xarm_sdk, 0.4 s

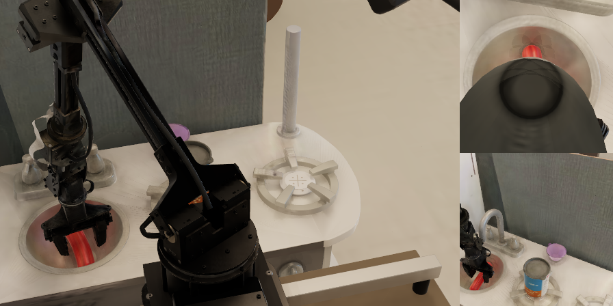R 273 140 -8, 7 1 -100, 17 -99 0, 47. Camera -502 96 769, 75 -18 -63, -23 -97 0
arm.set_servo_cartesian([272.5, 139.5, -7.9, -179.9, -4.0, 9.7])
arm.set_gripper_position(714)

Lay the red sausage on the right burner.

arm.set_servo_cartesian([272.9, 138.3, -23.2, -179.9, -4.0, 9.7])
arm.set_gripper_position(239)
